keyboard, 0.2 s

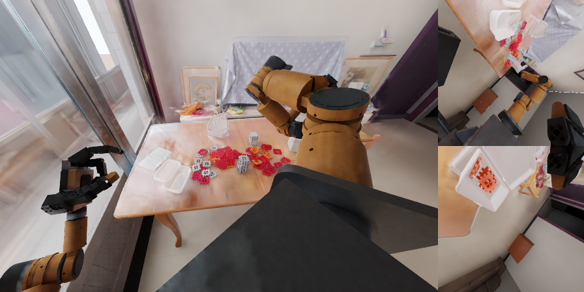R 595 338 791, 79 60 6, -61 78 12, 69, tips -95 -71 152, -118 -142 154, -93 -161 152, -38 -90 42, -19 -109 35. L -334 357 302, 97 -2 26, -26 -10 96, 69, tips -93 70 152, -117 143 154, -92 160 151, -37 91 42, -18 109 35. Base. Head -38 42. Camera 685, 0 66 75, 100 0 0

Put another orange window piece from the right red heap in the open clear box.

R> a17 r2 w21 k4 q10 l9 x1 L> x1
